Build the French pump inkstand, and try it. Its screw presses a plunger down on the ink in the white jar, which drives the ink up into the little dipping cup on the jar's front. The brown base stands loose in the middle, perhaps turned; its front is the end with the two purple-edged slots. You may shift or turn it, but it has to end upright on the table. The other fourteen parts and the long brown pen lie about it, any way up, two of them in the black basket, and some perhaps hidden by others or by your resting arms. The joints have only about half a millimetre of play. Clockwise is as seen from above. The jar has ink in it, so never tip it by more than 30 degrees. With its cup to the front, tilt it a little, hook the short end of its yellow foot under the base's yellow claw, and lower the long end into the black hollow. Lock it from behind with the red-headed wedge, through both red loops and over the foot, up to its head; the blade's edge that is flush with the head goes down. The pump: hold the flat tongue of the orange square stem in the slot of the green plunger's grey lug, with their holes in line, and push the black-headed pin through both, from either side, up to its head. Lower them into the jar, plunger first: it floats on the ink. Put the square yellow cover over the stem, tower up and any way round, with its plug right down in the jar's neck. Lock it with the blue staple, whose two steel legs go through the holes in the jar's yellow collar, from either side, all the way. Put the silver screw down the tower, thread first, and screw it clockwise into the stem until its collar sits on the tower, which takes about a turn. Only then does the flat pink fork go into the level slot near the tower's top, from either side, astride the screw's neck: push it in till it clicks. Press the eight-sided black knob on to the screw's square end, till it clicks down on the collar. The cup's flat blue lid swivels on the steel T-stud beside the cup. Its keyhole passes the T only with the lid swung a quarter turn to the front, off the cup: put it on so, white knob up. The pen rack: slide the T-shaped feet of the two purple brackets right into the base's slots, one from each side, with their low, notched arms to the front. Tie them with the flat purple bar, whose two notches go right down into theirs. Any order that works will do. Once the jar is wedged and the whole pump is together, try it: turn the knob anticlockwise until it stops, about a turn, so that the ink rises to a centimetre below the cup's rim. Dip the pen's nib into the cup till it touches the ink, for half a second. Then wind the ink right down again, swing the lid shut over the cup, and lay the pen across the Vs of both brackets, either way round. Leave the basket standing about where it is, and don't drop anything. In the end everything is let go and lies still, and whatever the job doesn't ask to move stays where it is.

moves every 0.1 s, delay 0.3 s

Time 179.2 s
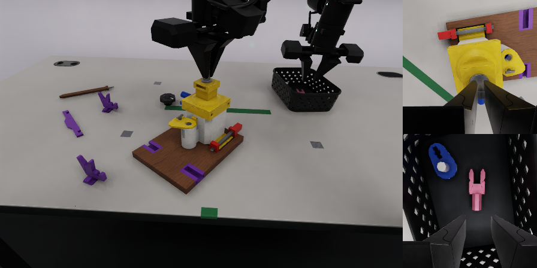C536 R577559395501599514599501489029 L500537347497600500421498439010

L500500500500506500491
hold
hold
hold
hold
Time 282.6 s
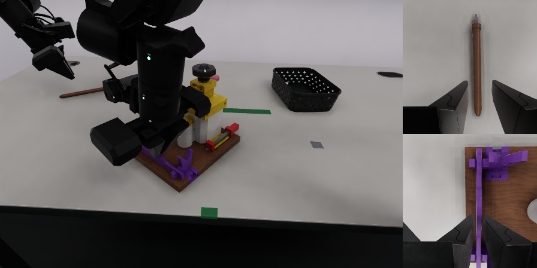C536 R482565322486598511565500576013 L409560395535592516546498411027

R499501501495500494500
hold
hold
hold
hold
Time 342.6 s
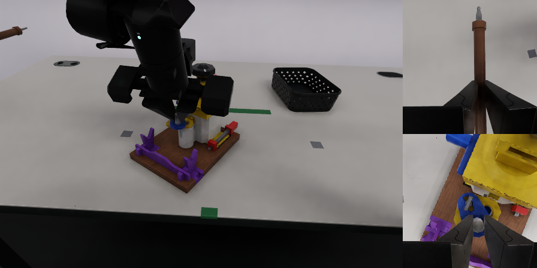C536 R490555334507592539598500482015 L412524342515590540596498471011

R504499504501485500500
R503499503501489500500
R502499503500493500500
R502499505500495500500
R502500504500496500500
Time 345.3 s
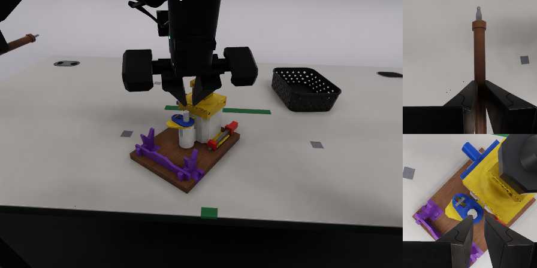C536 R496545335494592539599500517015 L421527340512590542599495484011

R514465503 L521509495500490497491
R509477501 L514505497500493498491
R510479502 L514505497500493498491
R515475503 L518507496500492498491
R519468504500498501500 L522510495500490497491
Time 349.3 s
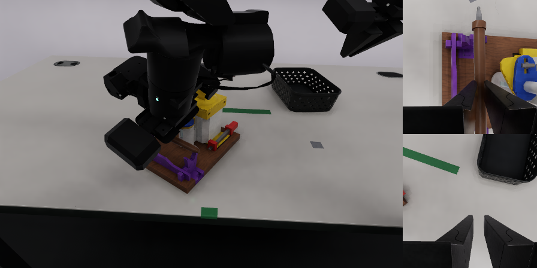C536 R567529352488590542595499530014 L487557327485589542556473578011

L500504499
L500507499
L500507499
L500506500
L500506499
L500505499
L500505499
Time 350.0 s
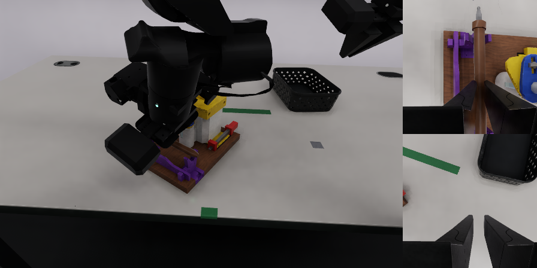C536 R567529352487590542595500530014 L487559327485589542557473578011

L500505500
L499503500
hold
hold
hold
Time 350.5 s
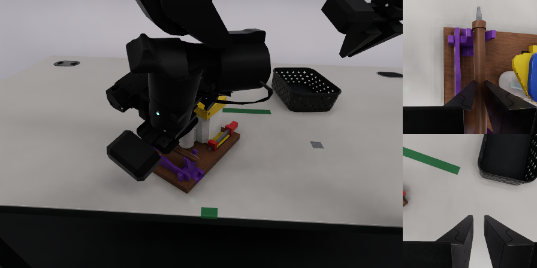C536 R567529352487590542595500530014 L487562327485589542557473578010

hold
hold
L500500500500500501514
L500500500500500501508
L501500500500500500506
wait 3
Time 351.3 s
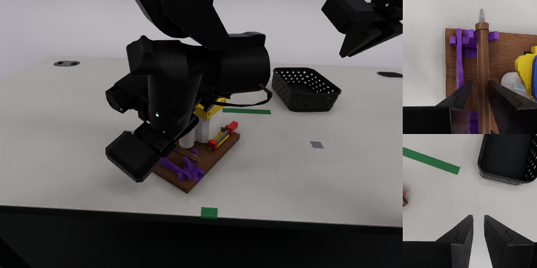C536 R567529352487590542595500530014 L487562326484589542557474578019

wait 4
L501489495
L503479490
L499468493
L493464499
L487458506
L483455508
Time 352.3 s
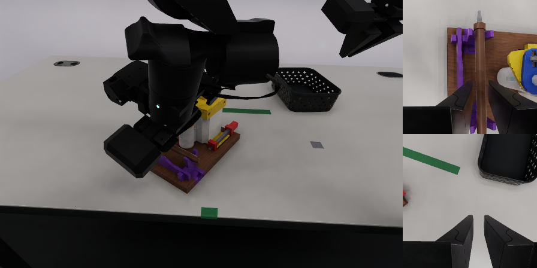C536 R567529352487590542595500530014 L488557324485589542557473578018

L484460507
L486466506
L492481503
L498493501
hold
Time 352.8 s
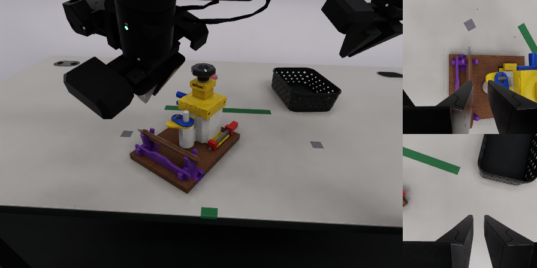C536 R567529352487590542595500530014 L481537327484589542557473578018

hold
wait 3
L502505512495501496487
L504508523489502493487
L505510530486503490494
L506510530487503489500
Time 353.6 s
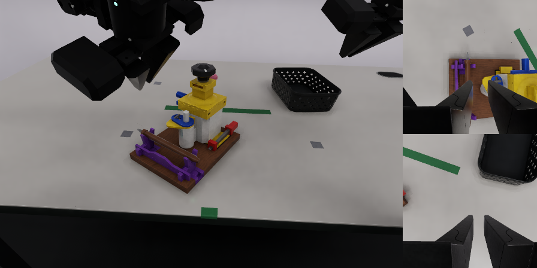C536 R567529352487590542595500530014 L480534328485590542556473578015

L505511530487503490500
L506510530486503490500
L505510530486503490500
L505509530486503489500
L505510530486503490500
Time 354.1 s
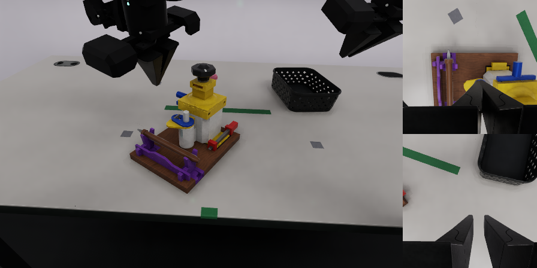C536 R567529352487590542595500530014 L482539342501598519555484582001

L505509528487503491500
L504506518492502494500
L503508512494501495500
L504511510494501496500
L503511510495501496500
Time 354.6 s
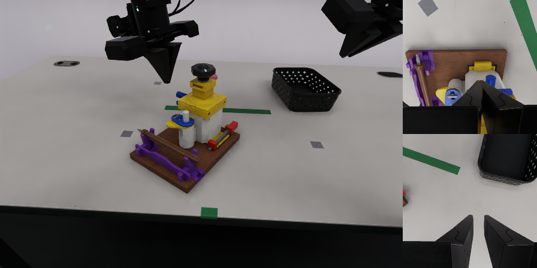C536 R567529352487590542595500530014 L485544356518598495557494582001

L502506506497501498500
L502506501
L503507499
L502508499
L502507500
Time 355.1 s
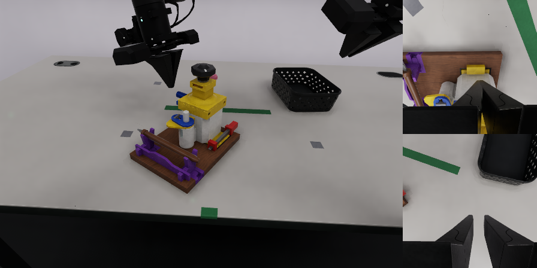C536 R567529352487590542595500530014 L486549360523596487557498582001

L502505500
L502505500
L501506499
L501504499500500500505
L501502500
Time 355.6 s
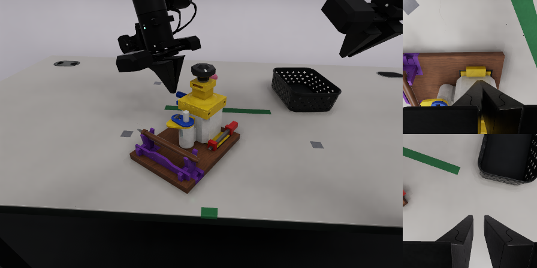C536 R567529352487590542595500530014 L487552360523596486558498582001

hold
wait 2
L502500499
L504500497
L503500498
L502500499
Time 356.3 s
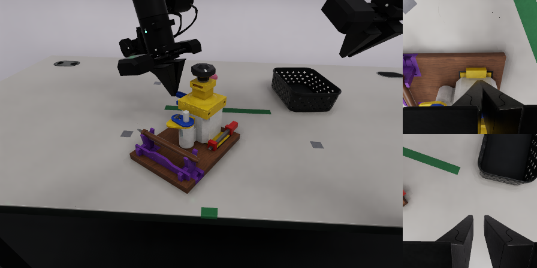C536 R567529352487590542595500530014 L487553360523596486558498582001

L501500499
L499500500
L497500502
L497500502
L498500502
hold
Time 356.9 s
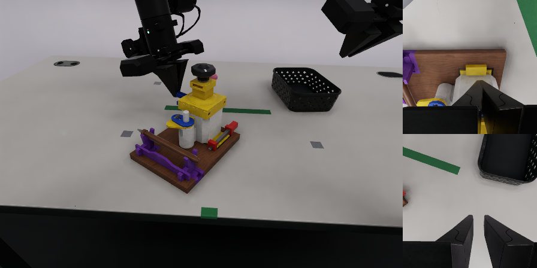C536 R567529352487590542595500530014 L488553359523596486557498582001

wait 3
L498489501
L495479502
L490468501
L485464498
L482460496
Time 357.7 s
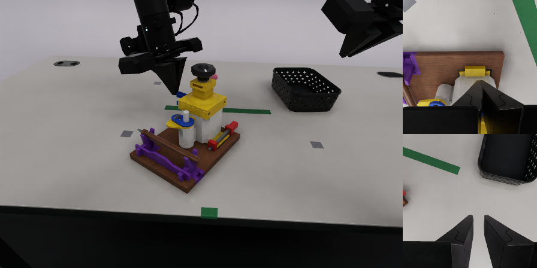C536 R567529352487590542595500530014 L487551360523596486557498582001

L481458495
L483463496
L486469497
L493483498
L498494499
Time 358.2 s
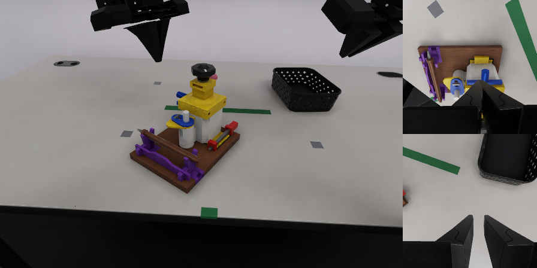C536 R567529352487590542595500530014 L480533359523596486557498582001

hold
hold
hold
hold
hold
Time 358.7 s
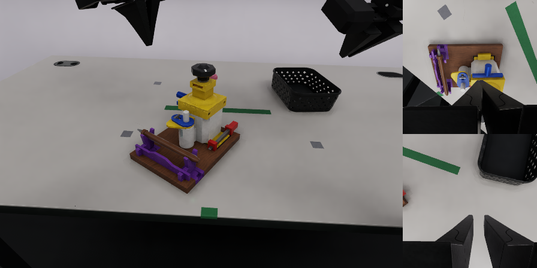C536 R567529352487590542595500530014 L477527359523596486557498582001

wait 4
R500500500501500500527 L500499500500500500539
R500500500501500500527 L500499499500500500539
R500500499500500500518 L500500500500500500527
L499500500500500500508
hold
hold
hold
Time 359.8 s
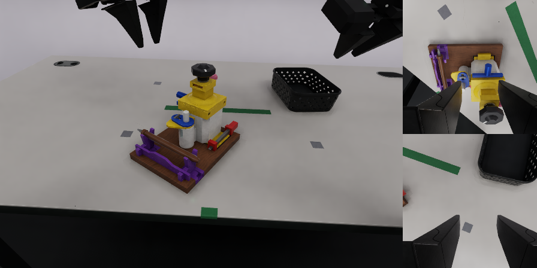C536 R567529351487590542595500530040 L477526359523596486557498582040

hold
hold
hold
hold
hold
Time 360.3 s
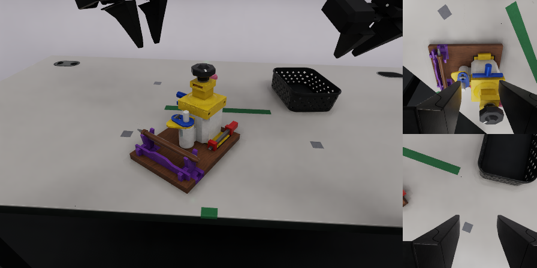C536 R567529351487590542595500530040 L477526359523596486557498582040

hold
hold
hold
hold
hold
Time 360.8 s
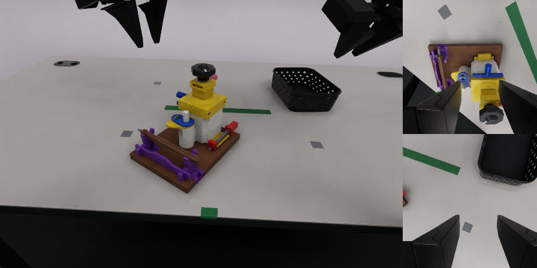C536 R567529351487590542595499530040 L477526359523596486557498582040

hold
hold
hold
hold
hold
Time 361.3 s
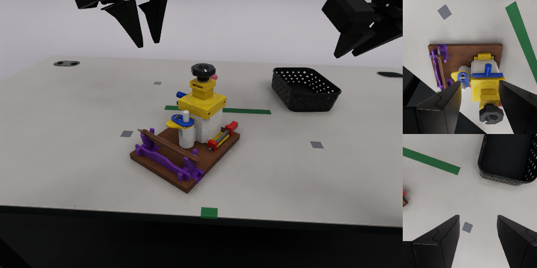C536 R567529351487590542595499530040 L477526359523596486557498582040

done
